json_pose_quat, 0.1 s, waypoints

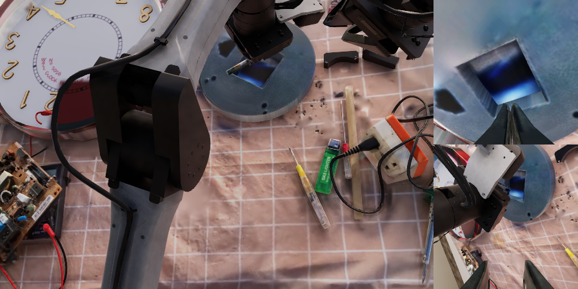R 382 -54 224, 37 56 -74, -36 -65 -67, 27. L 469 64 64, 8 10 -99, -87 -48 -12, 3. Camera 16 -12 692, 43 19 -88, 2 -98 -21
{"right": {"position": [0.382, -0.054, 0.224], "rotation": [0.342, -0.900, 0.245, -0.112], "gripper": 0.027}, "left": {"position": [0.469, 0.064, 0.064], "rotation": [0.063, -0.860, 0.506, -0.008], "gripper": 0.003}}

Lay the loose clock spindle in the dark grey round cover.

{"right": {"position": [0.381, -0.054, 0.224], "rotation": [0.339, -0.900, 0.250, -0.112], "gripper": 0.028}, "left": {"position": [0.488, 0.059, 0.064], "rotation": [0.093, -0.831, 0.547, -0.037], "gripper": 0.000}}
